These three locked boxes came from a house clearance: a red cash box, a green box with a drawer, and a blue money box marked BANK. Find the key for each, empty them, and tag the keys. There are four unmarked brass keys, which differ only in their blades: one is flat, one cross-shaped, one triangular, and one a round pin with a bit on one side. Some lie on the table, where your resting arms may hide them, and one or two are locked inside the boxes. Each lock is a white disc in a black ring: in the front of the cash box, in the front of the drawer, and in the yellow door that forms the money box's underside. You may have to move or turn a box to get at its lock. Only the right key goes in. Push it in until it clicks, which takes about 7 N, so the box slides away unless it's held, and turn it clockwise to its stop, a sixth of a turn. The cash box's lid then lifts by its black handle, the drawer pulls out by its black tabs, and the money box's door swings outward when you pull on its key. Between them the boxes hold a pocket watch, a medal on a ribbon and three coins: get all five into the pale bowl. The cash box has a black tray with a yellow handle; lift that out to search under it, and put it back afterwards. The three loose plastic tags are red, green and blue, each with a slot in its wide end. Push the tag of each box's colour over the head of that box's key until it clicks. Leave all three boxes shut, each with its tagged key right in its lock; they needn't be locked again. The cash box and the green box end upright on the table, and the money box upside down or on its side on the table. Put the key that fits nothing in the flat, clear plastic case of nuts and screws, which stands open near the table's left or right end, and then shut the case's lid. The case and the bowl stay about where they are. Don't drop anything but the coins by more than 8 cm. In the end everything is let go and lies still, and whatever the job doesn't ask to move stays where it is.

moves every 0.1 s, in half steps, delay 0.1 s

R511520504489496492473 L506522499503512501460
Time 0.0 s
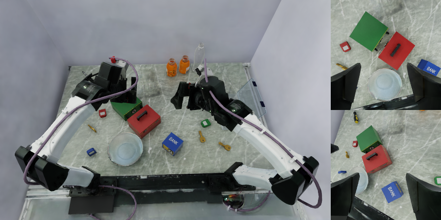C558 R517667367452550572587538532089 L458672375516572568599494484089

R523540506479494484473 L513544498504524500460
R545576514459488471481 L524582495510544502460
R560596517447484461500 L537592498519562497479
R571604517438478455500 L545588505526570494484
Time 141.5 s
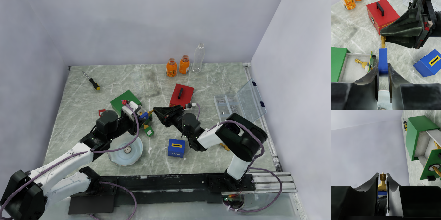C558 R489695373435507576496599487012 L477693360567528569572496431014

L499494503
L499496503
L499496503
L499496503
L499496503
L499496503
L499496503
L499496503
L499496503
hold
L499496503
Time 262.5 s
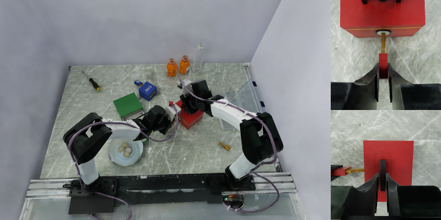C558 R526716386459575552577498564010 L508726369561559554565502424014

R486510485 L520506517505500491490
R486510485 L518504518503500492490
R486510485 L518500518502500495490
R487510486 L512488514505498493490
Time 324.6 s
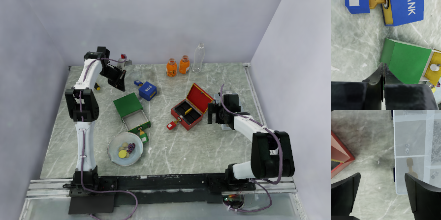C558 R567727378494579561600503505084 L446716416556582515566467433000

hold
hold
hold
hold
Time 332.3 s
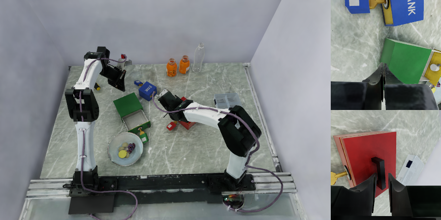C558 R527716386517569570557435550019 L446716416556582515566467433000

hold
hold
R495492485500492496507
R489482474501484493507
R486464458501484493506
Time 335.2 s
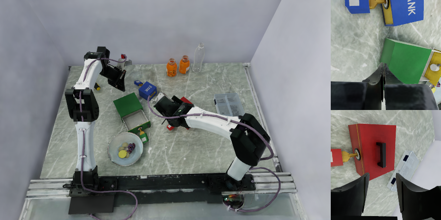C558 R520704375510568573557436552050 L446716416556582515566467433000

R372500458484510554500
R362520450480512559500
R362540450476514561500
R358548452477516562500
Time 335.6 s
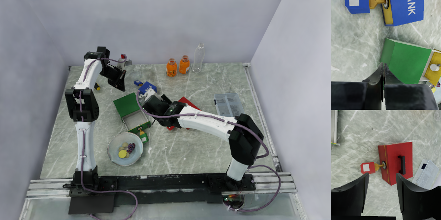C558 R499702369491572569573458553050 L446716416556582515566467433000

R368552458480516559500
R371548465484514557500
R388542477487512551500
R401538484492510546500
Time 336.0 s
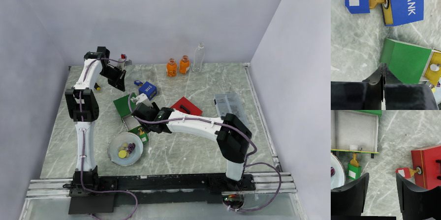C558 R482710362477575563584482552050 L446716416556582515566467433000

R421530494494510537500
R438528497496508529500
R462526499497504517500
R476520501499502512500
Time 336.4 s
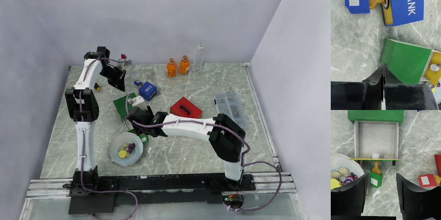C558 R473712360469572562587496548050 L446716416556582515566467433000

R486518503
R492520502
R496522502
R500524500
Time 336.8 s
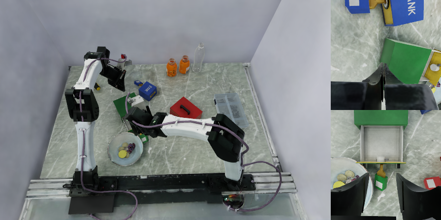C558 R471711361466570562588499548050 L446716416556582515566467433000

R502524499
R504524498
R504516498
R502506499
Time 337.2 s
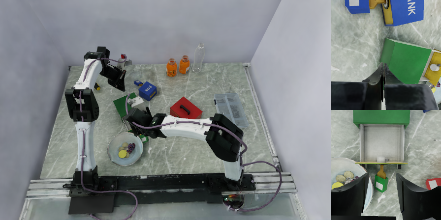C558 R471715361467571562588499548050 L446716416556582515566467433000

hold
R500496500
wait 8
R499512503 L501518497
R497526504 L500536496498502501500
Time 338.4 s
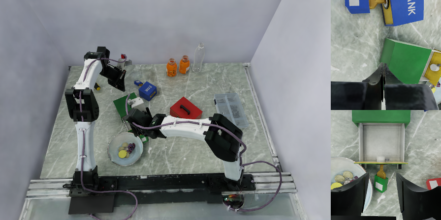C558 R471715361467571562588499548050 L446716416556582514566467433000

R494542505 L502552495
R491552509 L500550500
R491552509 L503536501506502499500
R491544509 L504520500509502500500
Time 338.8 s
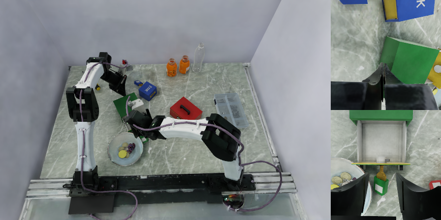C558 R471720361467572562588498548050 L446727412556582509566463435000

R482524527 L506494508513502500500
R470512548 L505480511513502500500
R460504569 L503480510509502500500
R450492589 L504488507506502499500
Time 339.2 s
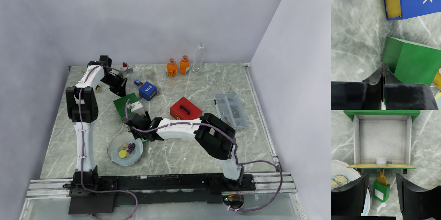C558 R468726363468573561587498548050 L446727413556582512566465434000

R450484598 L503492505
R449482601 L504492503
R455480594506500504500 L504492500
R462480581506500504500 L504492498
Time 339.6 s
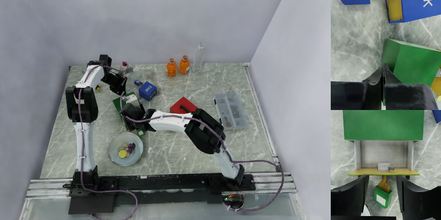C558 R461726375468573560588498548050 L446727414556582514566466433000

R471482568506500504500 L504492498
R475482559506500504500 L504492498
R481482547506500504500 L503494496
R486482540504500505500 L503496496
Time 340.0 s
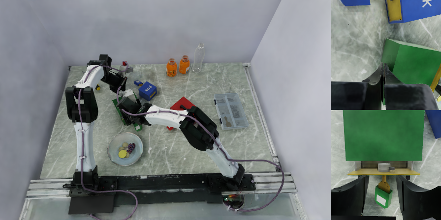C558 R458726380469574560588498548050 L446726414556582514566467432000

R492480533504500505500 L503498496
R491480531505500506500 L503500496
R491480531507500505500 L503500496
R491480531507500505500 L503500496
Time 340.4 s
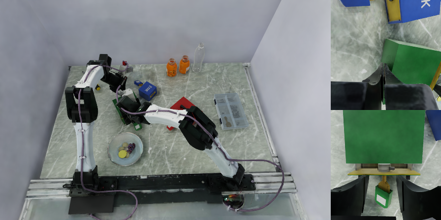C558 R458726380469574560587498549050 L446726414556582515566467432000

R493482530507502505500 L503500496
R494482525507502505500 L503500496
R495484518505502506500 L503500496
R495486512504502505500 L503500496
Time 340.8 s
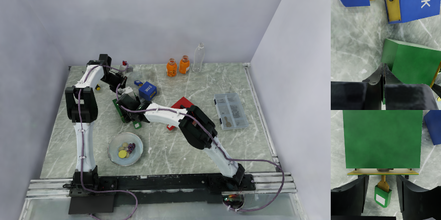C558 R458725383468573560587498549050 L446726414556582515565467432000

R495488509504502505500 L503500496
R495490507 L503500496
R495492504 L503500496
R497494504
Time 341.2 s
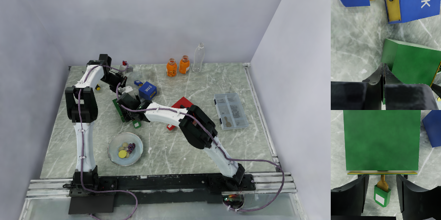C558 R457725384467572561587498549050 L446726414556582515565467432000

R498494501
R498496501
hold
hold
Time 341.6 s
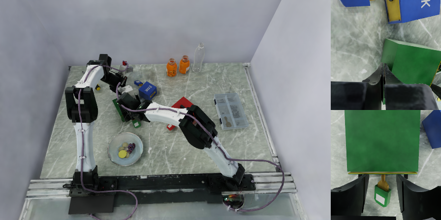C558 R457724384467572561587499549050 L446726414556582515565467432000

R497496504 L503500496
R497498508 L504500494
R497498508 L504500494
R498502505 L504500494
R498504505 L504500494
R498502505 L504500494
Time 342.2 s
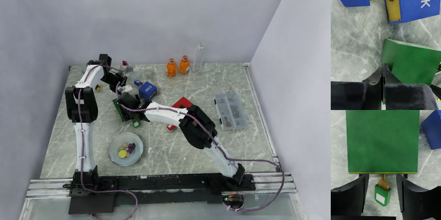C558 R457724384467571562587499549050 L446726414556582515565467432000

R498502505 L504500494
R498502505 L504500494
R498502505 L504502494
R498502505 L504502494
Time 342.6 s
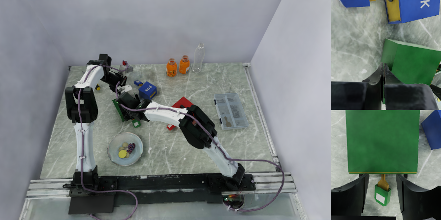C558 R457724384467572561587498549050 L446726415556581515565468431000

R498502505 L504504494
R499502503 L503504492
R498502505 L503504492
R498502505 L503504492
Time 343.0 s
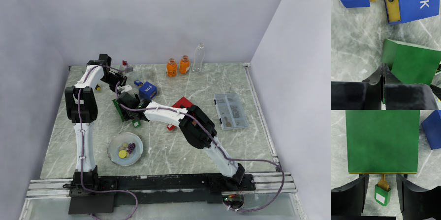C558 R457724384467572561587498549050 L446726415556581516565468431000

R497502504 L504504494
R499502503 L503504492
R497502504 L501504493
R505500493 L496502506
R511498481 L489500519
R514478475 L486482520
R520456468 L486476520
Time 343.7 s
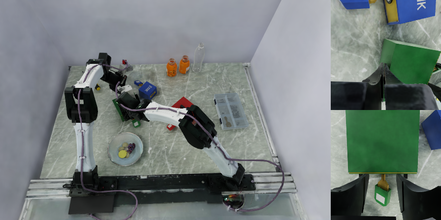C558 R457724385467571562588498548050 L447722415557581515565467431000

R525422456 L481462520
R530392447 L477444522
R533386439496498495500 L471440536507498505500
R535398431492496493500 L464448536512494505500
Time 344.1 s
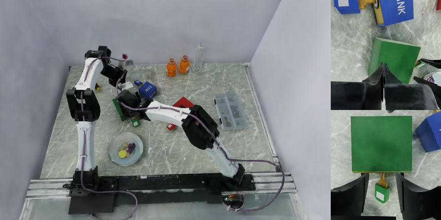C558 R457713386466566566589500546050 L449709415558580512563464431000

R533440435488494488500 L462484523507494505500
R534480434485492483500 L462516514501494506500
R531506436484492481500 L462530523503494505500
R529514437484492481500 L463532534508494507500
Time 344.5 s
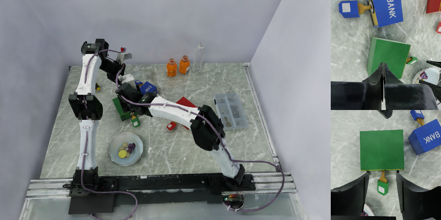C558 R458704386465565568589501545050 L449703413559580511563463432000

R525510438485492483500 L462532541510494506500
R524508439486492485500 L463532543512494507500
R522508445487492486500 L468528543514496506500
R524506457488494488500 L470518539514496506500
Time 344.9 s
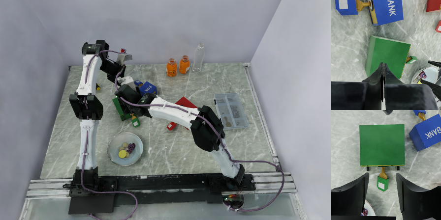C558 R458703381465567566589500547050 L448707413559581509564461434000

R526514472488496488500 L475506535514498506500
R523528484489498487500 L482502527514500506500
R516536488490498489500 L493502517509502505500
R511530495494500492500 L500502509506502504500
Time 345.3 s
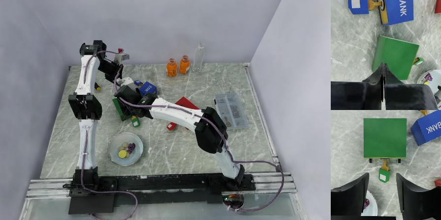C558 R461703377466570563588499548050 L445707417557581515566466433000

R503518501
R497508504
R496506506 L505500497
R496506506 L505498497
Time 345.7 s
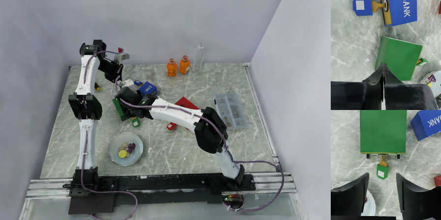C558 R462704377467572562588498548050 L444708418556581516566468432000

R496506506 L503498496
R496506506 L503500496
R496506506 L502500495
R495506504 L502498495
R495504504 L500492496
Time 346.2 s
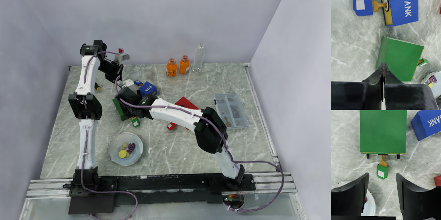C558 R462705377468572562588498548050 L444711417556582513566466433000

R495502504 L500474500
R495496504 L501472502506500499500
R497494504 L502474499
R497492504 L502482499
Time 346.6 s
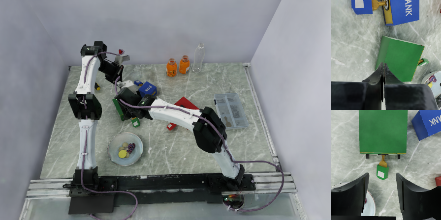C558 R461706377468572562588498548050 L444709418556582515566467433000

R499494503 L502490499
R499494503 L501494497
R499494503 L500504496
R501494502 L501514493493500499500
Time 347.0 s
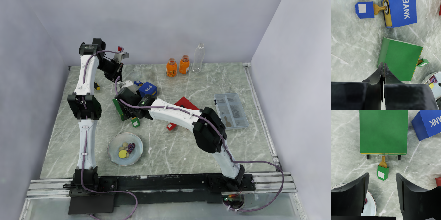C558 R461706377467572562588498548050 L444705419556581518566470431000

R501494502 L500516496
R501494502 L502518499
R501494502 L501518502
R501494502 L501522502
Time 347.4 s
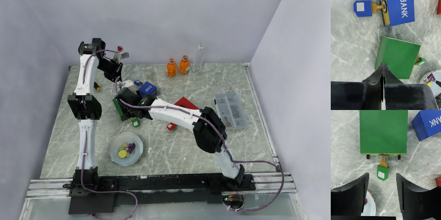C558 R461706377467572562588498548050 L444705418556581517566469432000

R501496502 L501520502
L501512502
L503500501
L503494501
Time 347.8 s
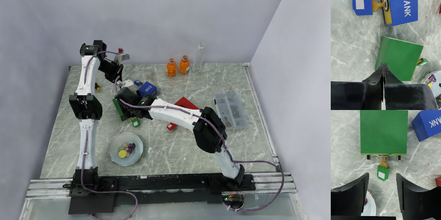C558 R461705377467571562588498548050 L444708418556582515566467432000

L503492501
L500494500
L500494500
L500496500
L502496499
L502496499
L502496499502500499530
L500496500502500499530
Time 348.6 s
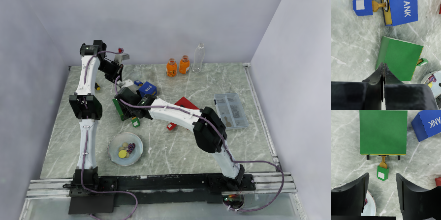C558 R461705377467571562588498548050 L444708418556582515566468432004

L501496502502500499526
L501496502
L503496501
hold
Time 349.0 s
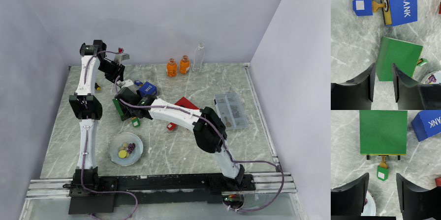C558 R461705377467571562588498548050 L444708418556581516566467432030

hold
hold
hold
hold
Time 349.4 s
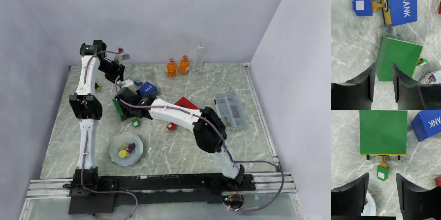C558 R461705377467571562588498548050 L444708418556581516566467432030

hold
hold
hold
hold
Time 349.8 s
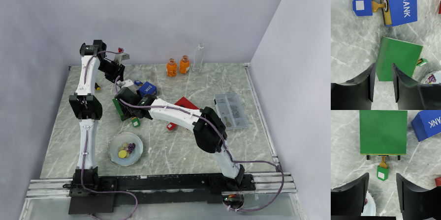C558 R461705377467571562588498548050 L444708418556581516566467432030

hold
hold
hold
hold
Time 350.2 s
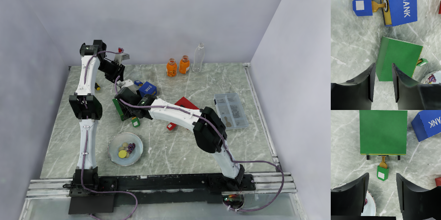C558 R461705377467571562588498548050 L444708418556581516566467432030

done
